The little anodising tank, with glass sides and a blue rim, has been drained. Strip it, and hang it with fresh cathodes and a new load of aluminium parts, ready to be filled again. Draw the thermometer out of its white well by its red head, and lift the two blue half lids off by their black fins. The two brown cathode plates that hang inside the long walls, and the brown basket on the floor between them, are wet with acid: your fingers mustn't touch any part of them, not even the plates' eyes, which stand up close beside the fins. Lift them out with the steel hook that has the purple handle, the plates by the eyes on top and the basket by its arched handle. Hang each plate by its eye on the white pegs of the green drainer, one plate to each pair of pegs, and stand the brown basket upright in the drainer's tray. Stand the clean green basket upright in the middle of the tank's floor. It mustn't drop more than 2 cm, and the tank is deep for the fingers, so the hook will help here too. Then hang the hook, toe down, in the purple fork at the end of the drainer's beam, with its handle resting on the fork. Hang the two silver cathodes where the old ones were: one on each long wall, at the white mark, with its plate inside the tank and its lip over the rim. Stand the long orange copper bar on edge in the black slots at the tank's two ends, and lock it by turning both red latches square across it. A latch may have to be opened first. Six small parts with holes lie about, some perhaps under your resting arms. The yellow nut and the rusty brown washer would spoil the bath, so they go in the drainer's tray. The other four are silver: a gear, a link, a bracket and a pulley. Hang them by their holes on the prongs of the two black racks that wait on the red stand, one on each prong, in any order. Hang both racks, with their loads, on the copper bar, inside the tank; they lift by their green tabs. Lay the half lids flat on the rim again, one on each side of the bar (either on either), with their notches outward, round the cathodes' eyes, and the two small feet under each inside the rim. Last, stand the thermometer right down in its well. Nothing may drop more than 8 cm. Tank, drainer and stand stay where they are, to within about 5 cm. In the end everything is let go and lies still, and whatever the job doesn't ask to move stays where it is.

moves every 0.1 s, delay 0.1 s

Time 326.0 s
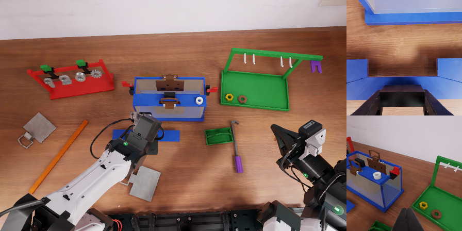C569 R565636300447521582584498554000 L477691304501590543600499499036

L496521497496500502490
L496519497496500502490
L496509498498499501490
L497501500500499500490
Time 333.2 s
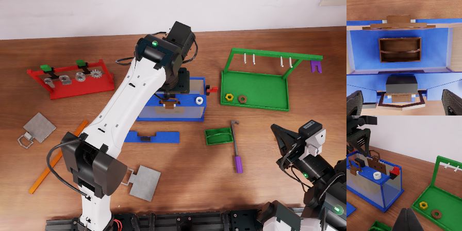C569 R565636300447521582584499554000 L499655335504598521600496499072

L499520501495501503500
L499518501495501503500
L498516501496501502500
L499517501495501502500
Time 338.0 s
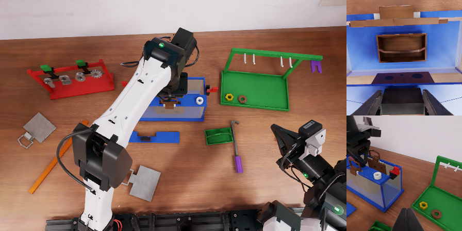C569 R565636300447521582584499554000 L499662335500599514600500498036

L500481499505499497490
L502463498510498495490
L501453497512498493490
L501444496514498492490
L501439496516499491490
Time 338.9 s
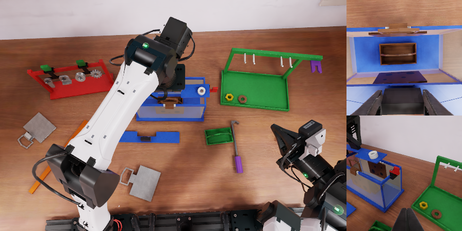C569 R565636300447521582584499554000 L497645333509595531600491499036

L470477471505490496490
L469483471503489497490
L467485473502487497490
L466486474502486497490
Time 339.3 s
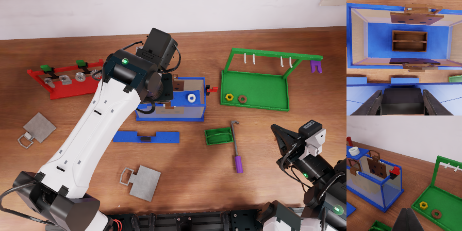C569 R565636300447521582584499554000 L488643323506595531599491508036

L463487474501485497490
L472486480502488497490
L470487481501485498490
L466489480500483498490
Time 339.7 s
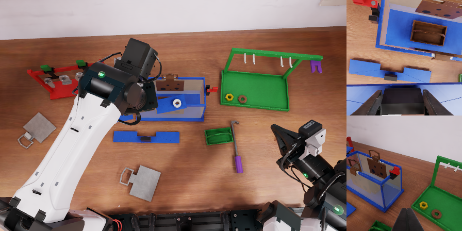C569 R565636300447521582584499554000 L478643317503595530597491520036

L466490481500482498490
L464488482501481498490
L462489482500479498490
L468489485500482498490
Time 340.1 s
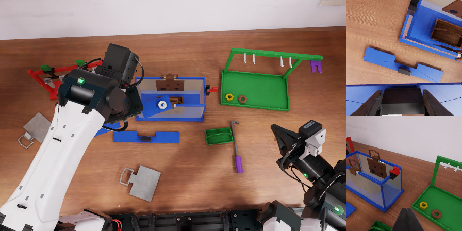C569 R565636300447521582584499554000 L466643311498597525592492539036

L467489485500481498490
L465490483500480498490
L470491484501483498490
L469492485501482499490
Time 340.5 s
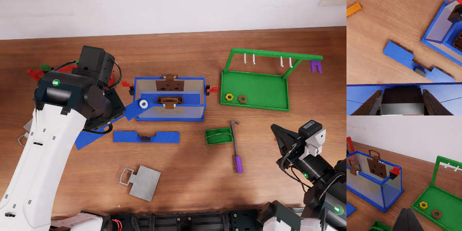C569 R565636300447521582584499554000 L455643308493598520582494556036

L466495484500481499490
L470496486500483499490
L474505492500485499490
L475514496500486499490
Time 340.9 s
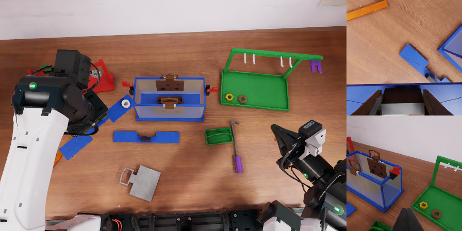C569 R565636300447521582584499554000 L445645305491598515572496570036

L472521500499485499490
L480514500500489499490
L485519504500491500490
L487527507500492500490
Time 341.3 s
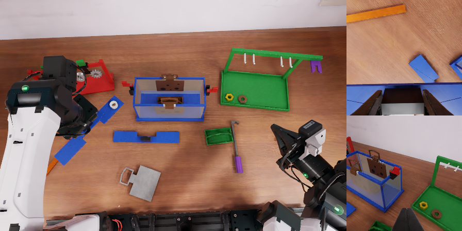C569 R565636300447521582584499554000 L437652305489599513563497578036

L485534508499492500490
L488524504498494500490
L489523505499494500490
L489526509501494500490
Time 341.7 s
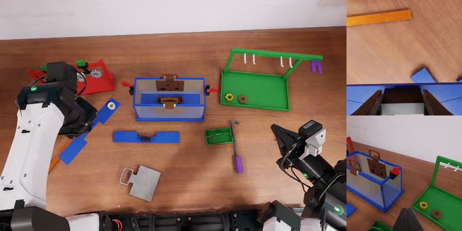C569 R565636300447521582584499554000 L433663308489599510558498581036

L487534509500493500490
L491526504498495500490
L491525504499495500490
L490527508501495500490
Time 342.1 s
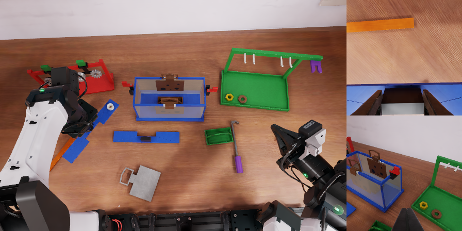C569 R565636300447521582584499554000 L430674311488599509555499584036

L489531507500494500490
L492524503498495500490
L495518501499496500490
L497515502501497500490
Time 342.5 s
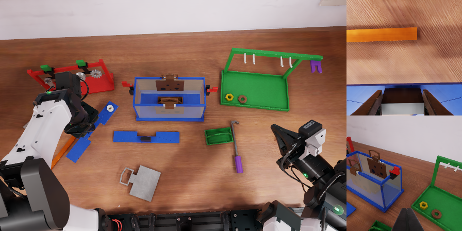C569 R565636300447521582584499554000 L428684313488599507552500585036

L497515500
L498514499
L498510500
L498507501
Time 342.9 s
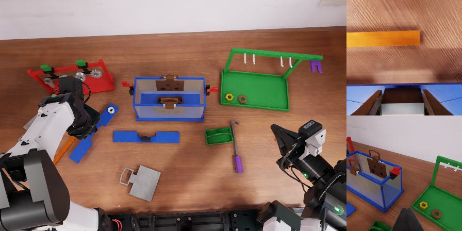C569 R565636300447521582584499554000 L427690313488599507552500586036

L498506501
L498507500
L499507500
L499504500
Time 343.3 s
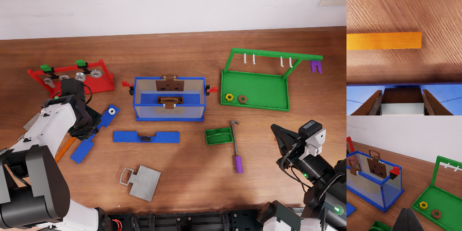C569 R565636300447521582584499554000 L427693313488599507552500586036

L499501501501499500490
L500498502501501500490
L500498502
L500498502
L500498502
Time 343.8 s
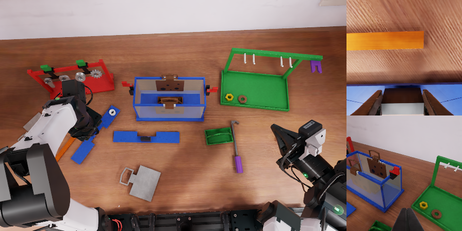C569 R565636300447521582584499554000 L427693313488599507552500585036

L500498502
L500498502
L500498502
L500498502
L500498502
L500498502
L500498502
L500498502
L500498502
L500498502
R505503499499504501500 L500499502500500500516
R511506499498508502500 L500498502501499500516
R518506497498514502500 L501484506503499500514
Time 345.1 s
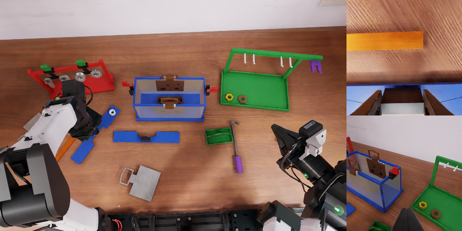C569 R566636300450521584585498552000 L427693313488599507552500585050

R523504497498518502500 L502469509505499501500
R520503498498515501500 L502465512507499501500
R522503498498517502500 L504456511508501502500
R526503497498519502500 L506452506505504502500
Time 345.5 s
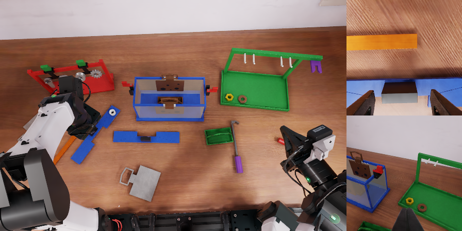C569 R572636299463521591593499538000 L427686314488599510552498585050

R524502497499518501500 L507457504504505502500
R528502497499520501500 L513464507504512503500
R531503496499523502500 L519472505502518503500
R536502495499527502500 L524478504500524504500
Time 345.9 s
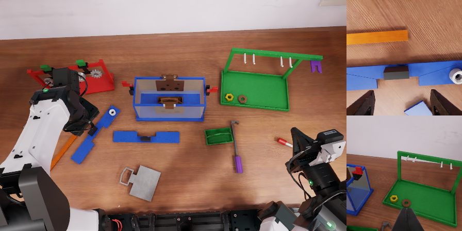C569 R580635298482520596598498519000 L431676314488599511559498581050

R538501494499528502500 L525480504500526505500
R540501494499529502500 L525481503500527505496
R540501494500529502500 L524481502501528506500
R541501494500530502500 L523480502501528506500
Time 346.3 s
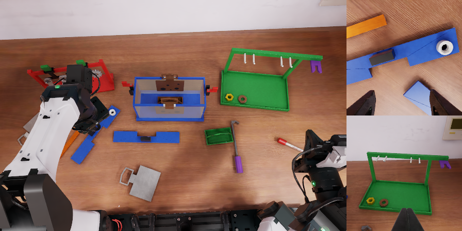C569 R590635297507520598600499493000 L439674315489599511579502562047

R541501493500531502500 L522480501501528506500
R542503492499531502500 L522481501501528506500
R544504491499532502500 L522481500501528506500
R543503490499532502500 L523481499501529506495
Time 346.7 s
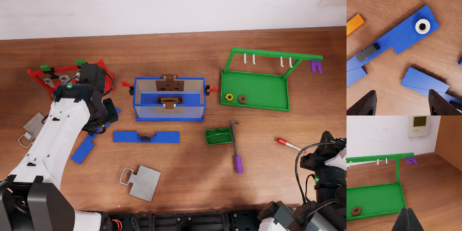C569 R601634295533520592594499466000 L447671314489599512593506537047

R542504490499531502500 L523481498501529506495
R535504490499526502500 L522481497501529506500
R529503490499522501500 L522481497501528506500
R518499492500514500500 L521481497501528506500
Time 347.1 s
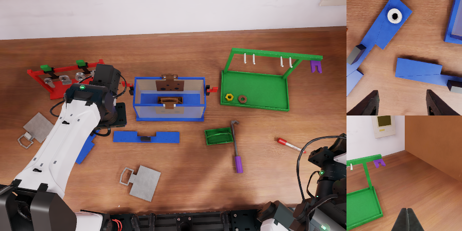C569 R610635294554522581584500445000 L454669312488598513599511509042

R511494494501508499500 L522481496502528506500
R506493496501505499500 L521481495502528506495
R503493498502503499500 L521481494502528506495
R503493498502503499500 L521481495502528506500
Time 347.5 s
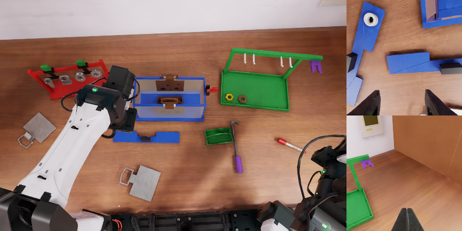C569 R612635293558523578581499441000 L461666310488598515597515480038

R502493499502502499500 L521482495502528506500
R502493499 L522482496502528506500
R502493499 L522482496501528506500
R502493499 L519485497501524505495
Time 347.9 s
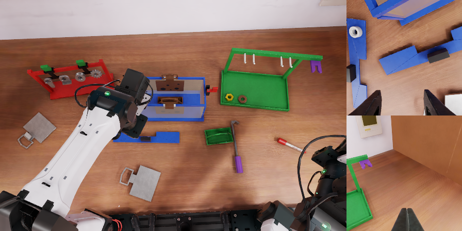C569 R612635293558523578580500440000 L469664308488598517587519454038

R501493500 L515490499500520504495
R501493500 L513494499499517505500
R501493499 L513496499499516505500
R502493499 L518496499499520506500
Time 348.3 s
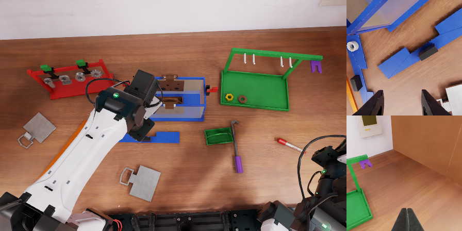C569 R612635293558523578580500440000 L473662307488598518576521438033

R501493499 L521495498498523506500
R501493500 L525493498498526506500
R501493500 L526493499499527506500
R501493499 L527494499499528507500
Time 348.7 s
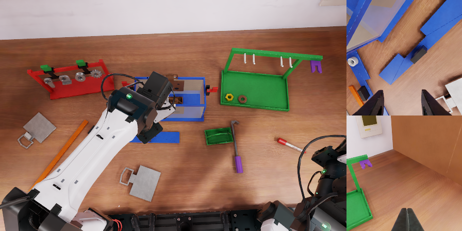C569 R612635293558523578580500440000 L480661306488597520558523422033

R502493499 L527494498499528507500
R502493499 L528495499499528507500
R501493500 L528495500499528507500
R501493500 L529496500499528507500
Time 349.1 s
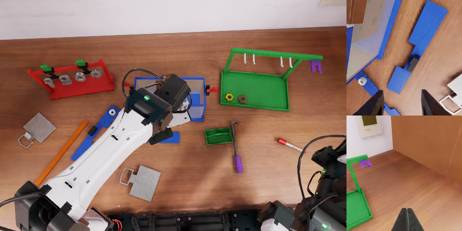C569 R612635293558523578580500440000 L489660306489597522532524409033

R501493499 L530496500499529508500
R502493499 L532496500499529508500
R501493499 L532497501499529508500
R501493500 L533498502499528507500
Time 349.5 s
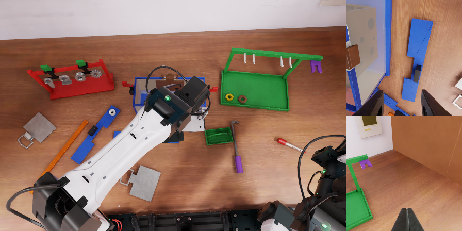C569 R612635293558523578580500440000 L500659307490597524504524403033

R501493500 L534499502499528507500
R501493499 L535501500499528508500
R502493499 L536502498499529508500
R502493499 L537504496499529508500
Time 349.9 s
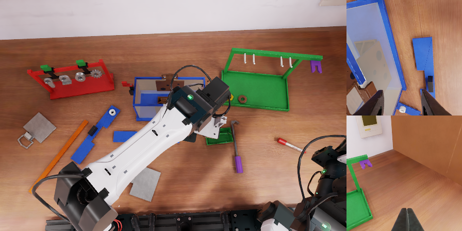C569 R612635293558523578580500440000 L511659308492596526475523406033

R501493500 L537504495500529508500
R501493500 L538505493500528508500
R501493499 L537506492500528508500
R502493499 L537507490500528508500
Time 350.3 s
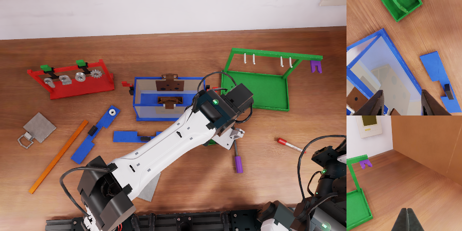C569 R612635293558523578580500440000 L523661307493596528448520417033

R501493500 L536508489500528508500
R501493500 L537509487500529509500
R501493499 L536510485500529509500
R502493499 L536511483500528509500
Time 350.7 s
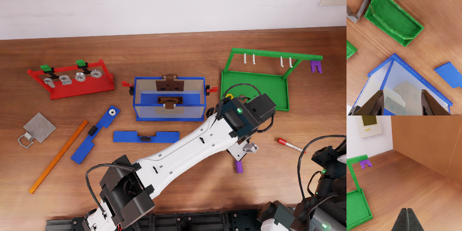C569 R612635293558523578580500440000 L535664304495595529426516435033

R501493499 L535511482501528509500
R501493500 L535512481501528508500
R501493500 L534513480501528508500
R501493499 L534515479501528508500
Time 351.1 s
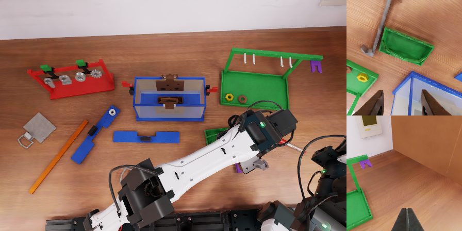C569 R612635293558523578580500440000 L547667298498595531410512458033

R502493499 L534517478502528508500
R501493499 L526525481501525509500
R501493500 L517530485500520509500
R501493500 L512531491500516508500
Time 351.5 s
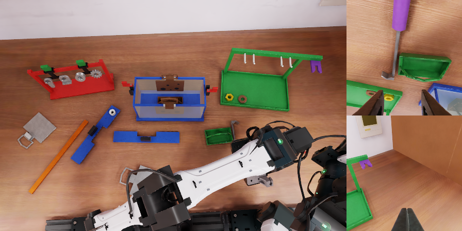C569 R612635293558523578580500440000 L556674293499595532402505482033

R501493499 L507527493500512507500
R502493499 L502525495500508506500
R502493499 L499525497499505506500
R501493500 L496525498499503506500
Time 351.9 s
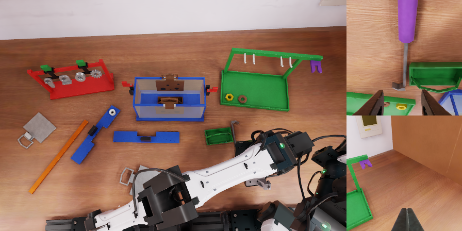C569 R612635293558523578580500440000 L558678293500595532400503491033

R501493500 L495524499499502505500
R501493499 L495522498499502505500
R502493499 L495514497499502504500
R501493500 L496508496499501503500
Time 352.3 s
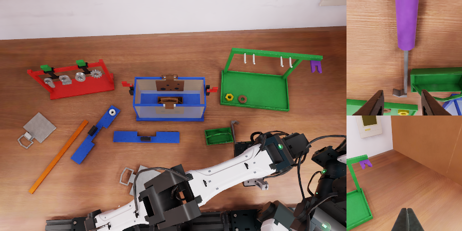C569 R612635293558523578580500440000 L559681293500595532400502493033

R501493500 L496505496500501503500
R501493499 L497504496
R502493499 L497505496
R501493499 L497505496
R501493500 L497504496
R501493500 L497505496
R501493499 L497505496
R502493499 L497504496
R502493499 L497505496
R501493500 L497505496
R501493500 L497505496
R501493499 L497505496
R502493499 L497505496
R501493500 L497505496
R501493500 L497516499496501502500
R501493499 L497527503492501502500
R502493499 L501536508489501500500
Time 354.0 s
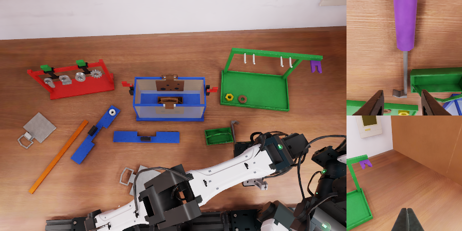C569 R612635293558523578580500440000 L559683294500595532400502494033

R501493499 L502540513487501499500
R501493500 L503532511489501498500
R501493500 L503523504491501498500
R501493499 L505515499494502498500
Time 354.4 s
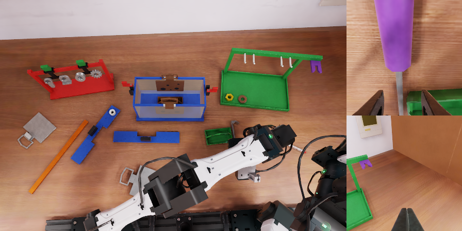C569 R612635293558523578580500440000 L557694298498597523400499493033

R502493499 L504514497495501499500
R502493499 L501516498495501500500
R501493500 L499516499496500500500
R501493500 L499515499496500500500
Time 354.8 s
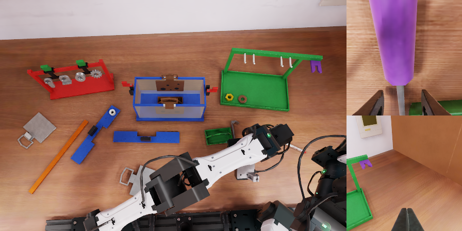C569 R612635293558523578580500440000 L558697297499598521400500494033

R501493499 L498509500497500501500
R502493499 L498504501498500501500
R501493499 L499504501
R501493500 L500503502
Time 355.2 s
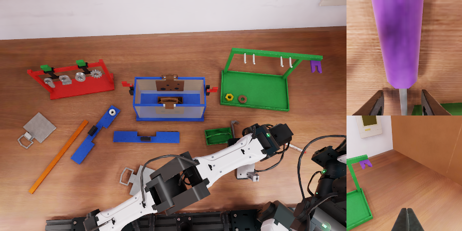C569 R612635293558523578580500440000 L558697298499598520400500495033

R501493500 L500503502
R501493499 L500503502
R502493499 L500503501
R501493499 L501503501
R501493500
R501493500
R501493499
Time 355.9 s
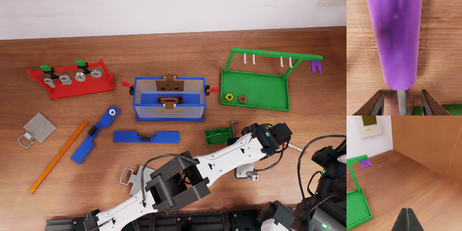C569 R612635293558523578580500440000 L557698298498598520400500494033

R502493499
R501493499
R501493500
R501493500
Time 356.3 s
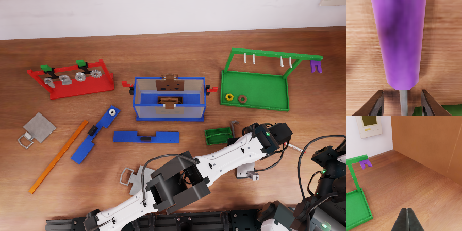C569 R612635293558523578580500440000 L558698298499598520400500494033

R501493499
R502493499
R502493499 L500500500500500499467
R501493500 L500500500500500500467
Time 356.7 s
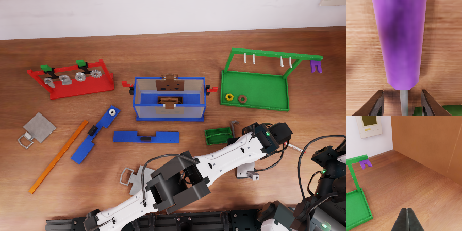C569 R612635293558523578580500440000 L558698298499598519400500494011

R501493500 L498500499500500500490
R501493499
R502493499
R501493500
R501493500 L502476501502500497496
R501493499 L506452503503500494496
R502493499 L499445496503500495496
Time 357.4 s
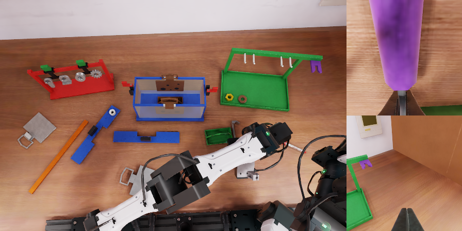C569 R612635293558523578580500440000 L557697297497598518400498494006

R501493500 L494441492503500495496
R501493500 L486437491501496492496
R501493499 L479438491498493489496
R502493499 L479448493493488485496
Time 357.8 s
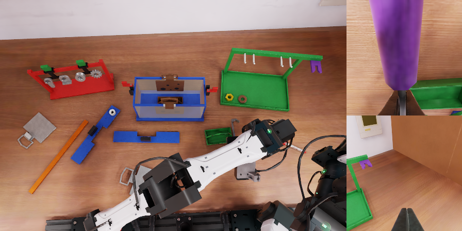C569 R612635293558523578580500440000 L553683295501599517400502493006

R501493499 L481457498490485482496
R501493500 L485465499488483481496
R501493500 L487470496487483481496
R501493499 L489470494487484481496
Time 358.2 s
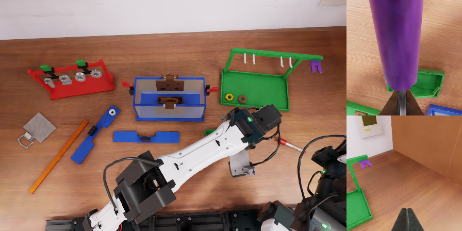C569 R612635293558523578580500440000 L546675296514599507404515476006

R502493499 L489468493486484480496
R502493499 L489466494486483480496
R501493500 L489466494486483479496
R501493500 L490467493486483479496
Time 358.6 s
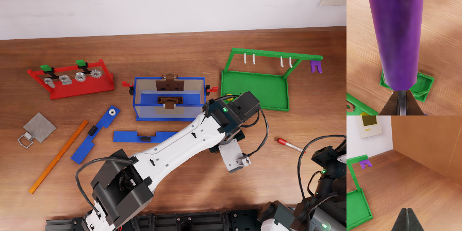C569 R612635293558523578580500440000 L541670296531595498414527457006

R501493499 L489468492485484480496
R502493499 L489468492485484480496
R501493500 L490468493485484480496
R501493500 L490467492485484480496
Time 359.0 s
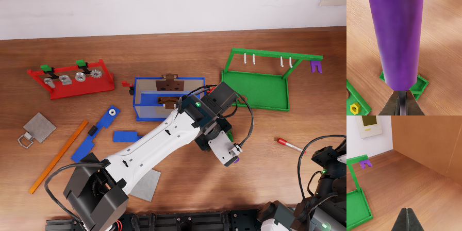C569 R612635293558523578580500440000 L537665297548587493429534438006

R501493499 L490467492485485479496
R502493499 L489467491484485479496
R501493499 L488468491484485480496
R501493500 L489468491483485480496
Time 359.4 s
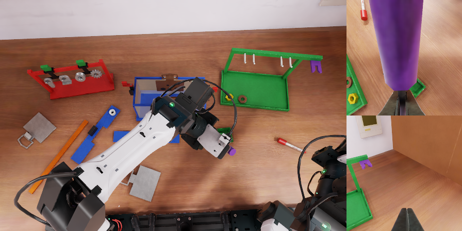C569 R612635293558523578580500440000 L532659297565575492448537423006

R501493500 L489468491483485480496
R501493499 L488468491483485480496
R502493499 L487469491483485481496
R502493499 L487469490482486481496
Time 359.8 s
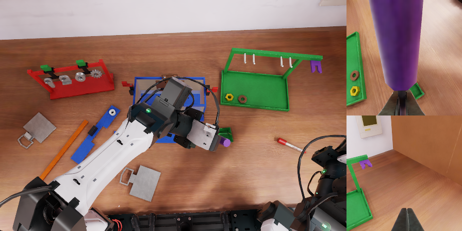C569 R612635293558523578580500440000 L528653298579561496470534411006

R501493500 L487470491482486481496
R501493500 L486472491481486481496
R501493499 L486473490480486481496
R502493499 L485474490480486482496
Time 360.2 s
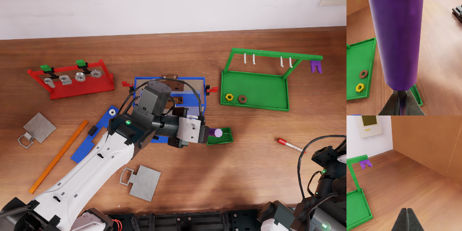C569 R612635293558523578580500440000 L524647299590543504491527404006

R501493500 L485475490479486482496
R501493500 L485477493480486483496
R501493499 L486480495480486485496
R502493499 L488485495482489488496
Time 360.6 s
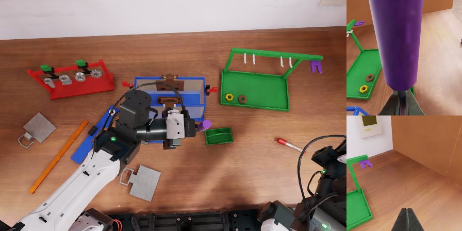C569 R612635293558523578580500440000 L520640299595527513510513401006

R501493500 L491487496485491491496
R501493500 L495493497490495495496
R501493499 L498497498494498497496
R502493499 L499497499
